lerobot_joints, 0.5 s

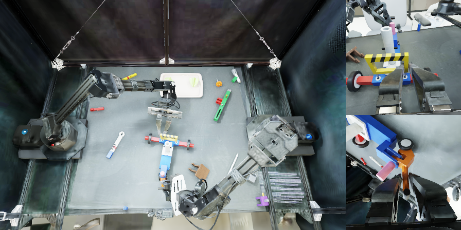R joints 40 34 -7 -50 66 -129, -213 18 78, 48 51 -72, -81 -5 -58, 11. L joints 23 52 -19 -59 108 131, -5 24 79, -95 17 -24, 18 98 1, 7. Camera -319 -5 974, 41 -2 -91, -2 -100 2
{"right_j1.pos": 39.7, "right_j2.pos": 34.2, "right_j3.pos": -6.7, "right_j4.pos": -49.6, "right_j5.pos": 66.1, "right_j6.pos": -128.7, "right_grip.pos": 18, "left_j1.pos": 23.5, "left_j2.pos": 51.9, "left_j3.pos": -18.9, "left_j4.pos": -59.0, "left_j5.pos": 107.6, "left_j6.pos": 130.9, "left_grip.pos": 12}

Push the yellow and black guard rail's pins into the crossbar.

{"right_j1.pos": 39.7, "right_j2.pos": 34.2, "right_j3.pos": -6.7, "right_j4.pos": -49.6, "right_j5.pos": 66.1, "right_j6.pos": -128.7, "right_grip.pos": 0, "left_j1.pos": 23.4, "left_j2.pos": 52.6, "left_j3.pos": -19.6, "left_j4.pos": -58.6, "left_j5.pos": 107.5, "left_j6.pos": 131.3, "left_grip.pos": 0}
